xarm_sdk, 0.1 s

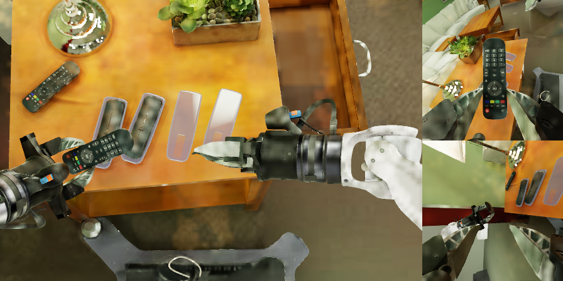R 363 -5 248, 13 95 -29, 5 -30 -95, 64. L 384 219 192, 53 -52 -68, -85 -38 -37, 42. Camera 142 -6 1099, 29 -1 -96, -2 -100 0
right.set_servo_cartesian([363.0, -5.1, 247.9, -106.8, -5.1, -6.0])
right.set_gripper_position(504)
left.set_servo_cartesian([383.7, 218.9, 191.9, -151.4, -39.6, -85.1])
left.set_gripper_position(331)

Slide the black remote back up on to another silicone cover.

right.set_servo_cartesian([330.9, -5.9, 267.0, -96.2, 5.9, -8.9])
right.set_gripper_position(510)
left.set_servo_cartesian([372.3, 185.9, 221.6, -139.8, -39.1, -106.4])
left.set_gripper_position(0)
